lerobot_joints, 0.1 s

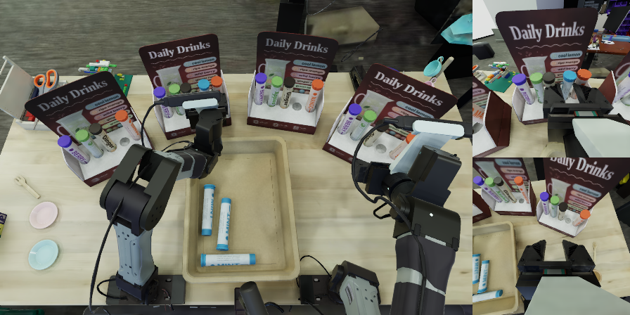R joints -22 51 49 -45 -10 -11, 272 -325 185, 70 -10 -71, -13 -99 0, 49. L joints -26 118 58 49 -34 -3, 539 111 132, 97 16 -15, 16 -99 -5, 38. Camera -13 3 844, 43 1 -90, 0 -100 -2
{"right_j1.pos": -22.4, "right_j2.pos": 50.6, "right_j3.pos": 49.4, "right_j4.pos": -44.8, "right_j5.pos": -10.2, "right_j6.pos": -11.0, "right_grip.pos": 53, "left_j1.pos": -25.5, "left_j2.pos": 118.4, "left_j3.pos": 58.3, "left_j4.pos": 49.4, "left_j5.pos": -34.2, "left_j6.pos": -2.9, "left_grip.pos": 41}

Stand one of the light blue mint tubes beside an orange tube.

{"right_j1.pos": -18.5, "right_j2.pos": 52.1, "right_j3.pos": 51.3, "right_j4.pos": -47.5, "right_j5.pos": -7.7, "right_j6.pos": -8.0, "right_grip.pos": 37, "left_j1.pos": -26.5, "left_j2.pos": 115.8, "left_j3.pos": 55.1, "left_j4.pos": 49.0, "left_j5.pos": -35.4, "left_j6.pos": -3.4, "left_grip.pos": 42}
